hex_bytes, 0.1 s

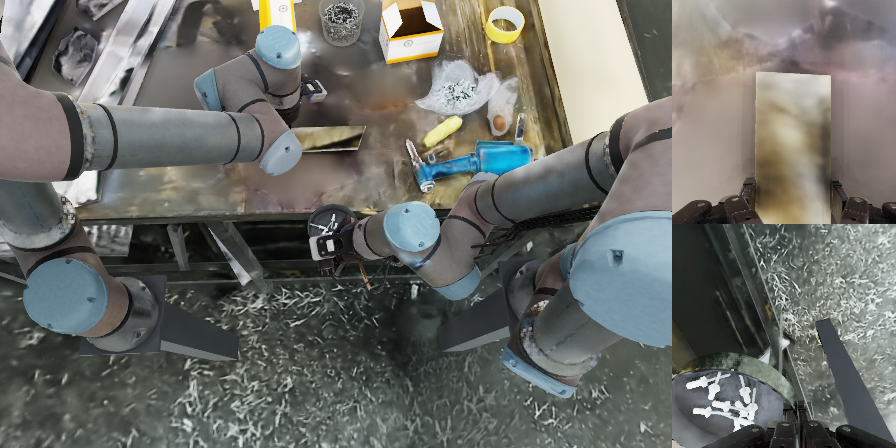R -34 913 273, -48 87 13, -27 0 -96, 4. L -135 920 547, -8 100 0, -4 0 100, 62. Camera 951, -2 94 34, 100 2 0

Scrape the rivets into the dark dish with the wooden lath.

7A3710834800800800FEE800806834800800800C17
